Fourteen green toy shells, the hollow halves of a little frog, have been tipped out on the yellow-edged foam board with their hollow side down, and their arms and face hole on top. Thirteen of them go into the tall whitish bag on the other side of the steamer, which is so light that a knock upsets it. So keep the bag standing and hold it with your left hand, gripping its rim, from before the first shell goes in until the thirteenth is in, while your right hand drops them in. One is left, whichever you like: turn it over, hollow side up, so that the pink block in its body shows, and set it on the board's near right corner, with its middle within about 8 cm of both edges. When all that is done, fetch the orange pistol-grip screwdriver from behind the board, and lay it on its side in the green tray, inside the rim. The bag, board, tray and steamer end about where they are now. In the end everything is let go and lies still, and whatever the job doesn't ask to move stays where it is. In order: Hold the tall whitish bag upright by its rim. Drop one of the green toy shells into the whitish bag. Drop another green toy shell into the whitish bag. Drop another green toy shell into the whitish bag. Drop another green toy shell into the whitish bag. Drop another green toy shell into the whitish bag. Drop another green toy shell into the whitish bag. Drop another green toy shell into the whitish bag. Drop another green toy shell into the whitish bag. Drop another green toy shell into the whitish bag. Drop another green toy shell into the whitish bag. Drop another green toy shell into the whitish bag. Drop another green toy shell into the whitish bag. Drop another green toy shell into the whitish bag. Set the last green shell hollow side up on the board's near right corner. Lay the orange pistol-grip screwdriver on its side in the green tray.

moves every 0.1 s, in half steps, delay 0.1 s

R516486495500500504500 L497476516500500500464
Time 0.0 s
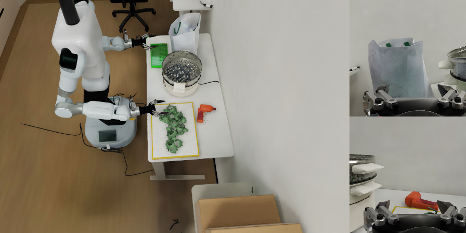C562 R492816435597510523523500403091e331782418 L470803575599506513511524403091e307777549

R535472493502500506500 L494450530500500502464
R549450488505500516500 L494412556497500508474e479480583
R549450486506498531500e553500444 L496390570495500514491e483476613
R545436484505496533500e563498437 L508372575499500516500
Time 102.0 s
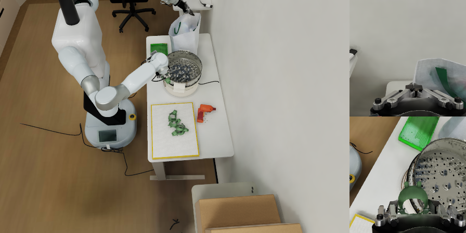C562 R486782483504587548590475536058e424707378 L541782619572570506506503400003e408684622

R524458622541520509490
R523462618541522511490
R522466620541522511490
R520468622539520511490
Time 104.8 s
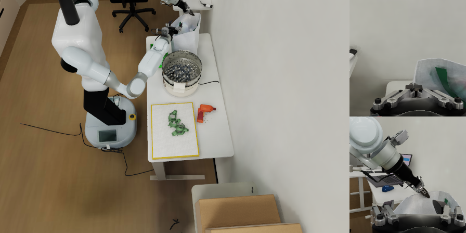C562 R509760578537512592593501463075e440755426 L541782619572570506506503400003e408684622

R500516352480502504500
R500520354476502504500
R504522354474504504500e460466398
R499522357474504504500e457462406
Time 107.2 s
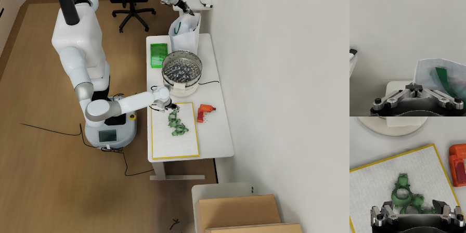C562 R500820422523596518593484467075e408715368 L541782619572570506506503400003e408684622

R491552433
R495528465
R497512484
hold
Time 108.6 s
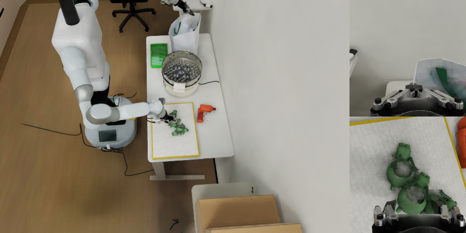C562 R500841414537592510590467472068e407721368 L541782619572570506506503400003e408684622

R502516506500500502460
R500508504500500500460
R498504502500500500460
R498502502502500502460
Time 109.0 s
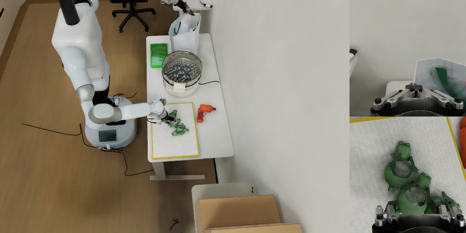C562 R501843414537592509590467472063e408722369 L541782619572570506506503400003e408684622

R502488500502500502460
R506474496
R516446495
R522426496
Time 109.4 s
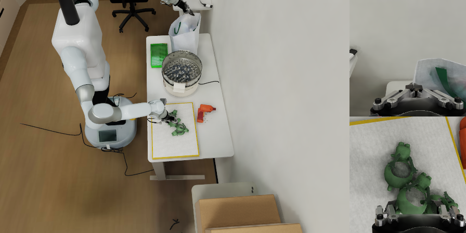C562 R501839414535593510591469472063e407721368 L541782619572570506506503400003e408684622

R522410504
R515404509
R507418515
R505432514
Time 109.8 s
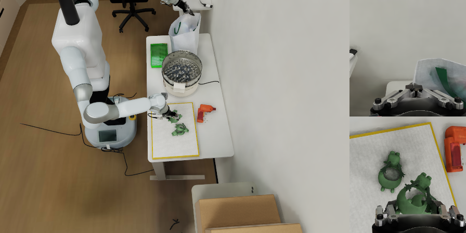C562 R503825415535593510591469472063e406717367 L541782619572570506506503400003e408684622

R501462508
R504482502
R500496498
hold
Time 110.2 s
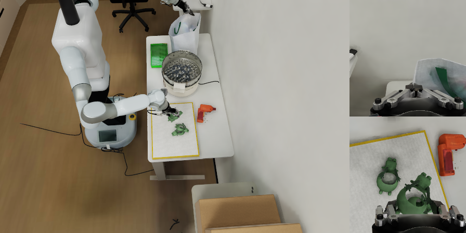C562 R504819417536593510591468472063e404715366 L541782619572570506506503400003e408684622

hold
R501468518
R501440538502500498490
R510412579510496495490
R508406599516496497490
R511410617520496498490
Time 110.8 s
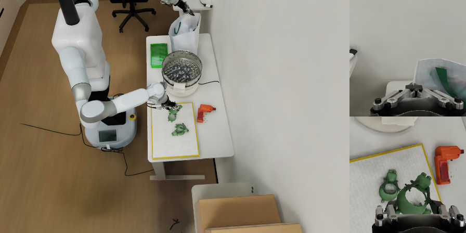C562 R503808427536592514591470470063e405712366 L541782619572570506506503400003e408684622

R516412622521496494490e544424524
R518418626521496494490
R516426630523494494490
R509440633526494496490
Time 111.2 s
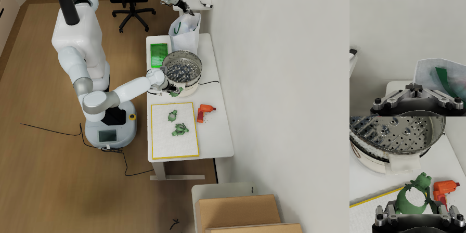C562 R505792451537588529590473467063e412702370 L541782619572570506506503400003e408684622

R505450635528496498490
R503460637528496498490
R501464641528494496490e545500534
R499468640530494498490e547500536
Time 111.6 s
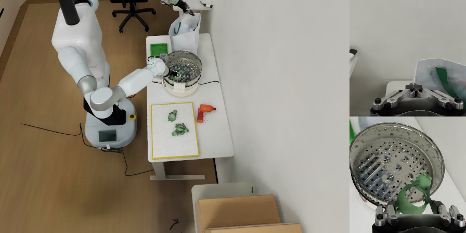C562 R507781478539579547590478463063e420703375 L541782619572570506506503400003e408684622

R501470639530494498490
R505472639530494496490
R501478641530496498490
R499484640530496500490
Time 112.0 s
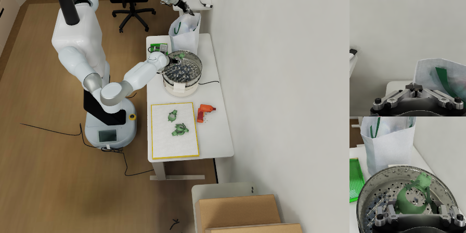C562 R508773509539564566591485461063e430707384 L541782619572570506506503400003e408684622

R499486642530494498490
R501490643528496498490
R498492644528496500490
R496494648528494500490
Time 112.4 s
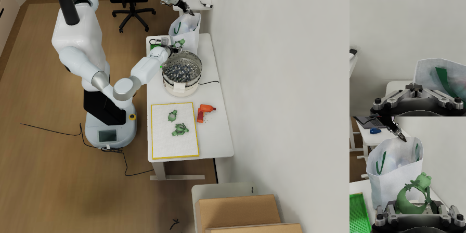C562 R510769537539547579591491460063e440715397 L541782619572570506506503400003e408684622

R498498648526496500490
R498502650524496502490e538576603
R496504652522496502490e531582611
R496510650520496502490
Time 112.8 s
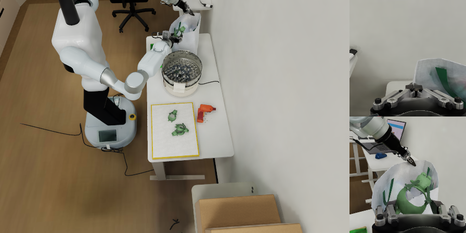C562 R511767561538534586592496461063e448725413 L541782619572570506506503400003e408684622

R494514648518496501490
R495512618510498501490
R493512590
R496504550502500500525e498522544
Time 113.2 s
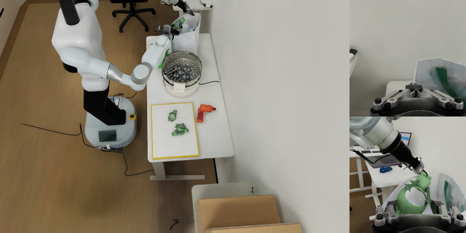C562 R511770585536526589593500462063e451734432 L541782619572570506506503400003e408684622

R498502520502500498525e497520518
R502506502502500500521
R502504500500500500507
hold
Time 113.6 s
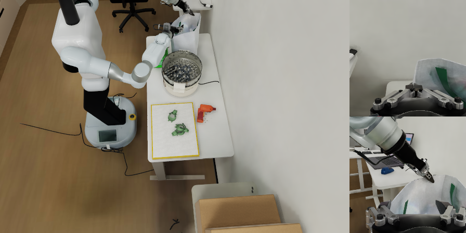C562 R511770590536525590593500463086e451736437 L541782619572570506506503400003e408684622

hold
R502492472500500502487
R502484444500500502487
R504484398496502504491
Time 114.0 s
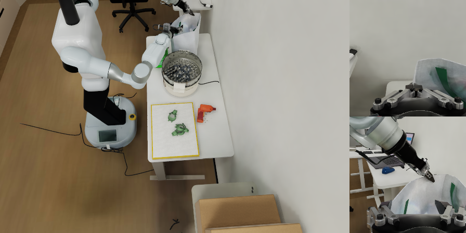C562 R510770587535526590593501463080e450736433 L541782619572570506506503400003e408684622

R499490367490500503500
R500494352484500505500
R502498348482500505500e461478383
R500502350480498504500e455478392
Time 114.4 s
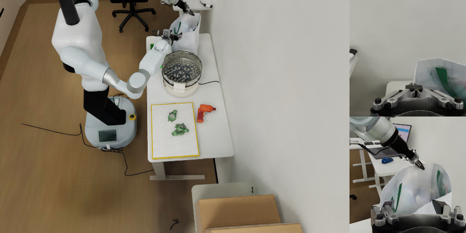C562 R508769563533535588594500465075e447730414 L541782619572570506506503400003e408684622

R500510350479500506500
R502514352477500506500
R500516354475500506500
R500520356473500506500
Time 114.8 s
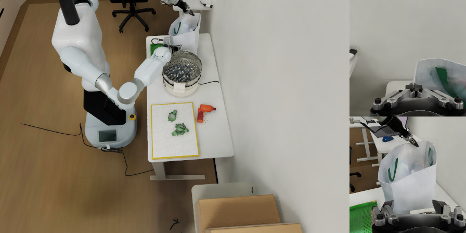C562 R506772535528550582594500467075e438724395 L541782619572570506506503400003e408684622

R497522357473498506500
R497526357473498506500
R499530357471498506500
R497536361471498506500
